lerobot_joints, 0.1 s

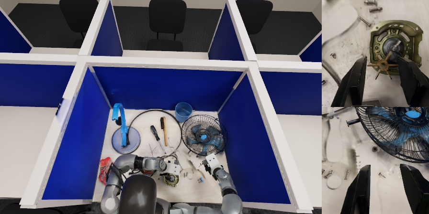R joints -25 -119 58 -12 85 -8 23, 248 -310 142, 60 21 -77, 47 -88 13, 33. L joints -87 15 -71 -4 -57 69 -16, 191 -108 77, -8 -45 -89, -98 17 0, 37. Camera 56 -48 1059, 49 2 -87, 7 -100 1
{"right_j1.pos": -24.6, "right_j2.pos": -118.7, "right_j3.pos": 57.7, "right_j4.pos": -11.6, "right_j5.pos": 84.8, "right_j6.pos": -8.5, "right_j7.pos": 23.1, "right_grip.pos": 41, "left_j1.pos": -87.1, "left_j2.pos": 14.7, "left_j3.pos": -71.1, "left_j4.pos": -4.1, "left_j5.pos": -57.3, "left_j6.pos": 69.2, "left_j7.pos": -16.5, "left_grip.pos": 45}

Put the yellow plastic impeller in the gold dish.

{"right_j1.pos": -24.6, "right_j2.pos": -118.7, "right_j3.pos": 57.7, "right_j4.pos": -11.6, "right_j5.pos": 84.8, "right_j6.pos": -8.5, "right_j7.pos": 23.1, "right_grip.pos": 41, "left_j1.pos": -84.3, "left_j2.pos": 11.2, "left_j3.pos": -69.2, "left_j4.pos": -5.1, "left_j5.pos": -59.5, "left_j6.pos": 72.4, "left_j7.pos": -10.3, "left_grip.pos": 0}
